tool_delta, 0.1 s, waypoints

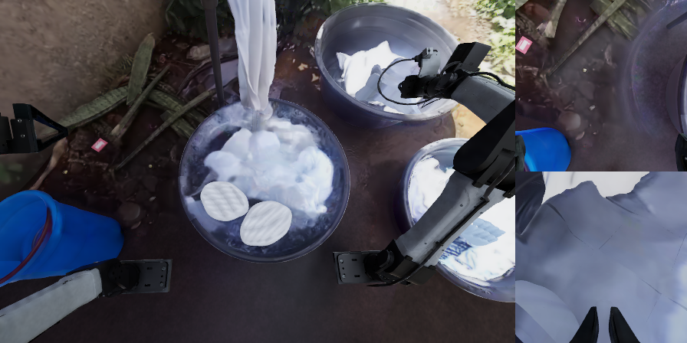R 520 549 504, -1 73 69, 100 -5 6, 9. L -382 301 169, 0 89 46, 100 -1 2, 98. Camera 735, 2 95 32, 100 -2 0

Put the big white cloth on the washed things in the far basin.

R500500500500499500491 L500500500500500500500
